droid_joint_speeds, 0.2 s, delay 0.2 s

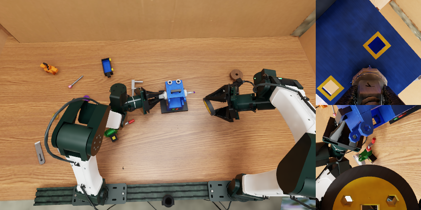R joints -12 96 65 -66 -61 14, 294 -166 181, 13 86 -50, -43 -41 -80, 71. L joints -14 120 42 59 57 -120, 374 19 89, 31 -93 -18, 72 10 69, 18. Camera 62 39 785, 37 -2 -93, -3 -100 1

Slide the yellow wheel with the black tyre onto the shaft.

[0.00, 0.28, -0.02, 0.52, -0.08, 0.47, 0.66, 0.00, 0.00, 0.00, 0.00, 0.00, 0.00, 0.92]
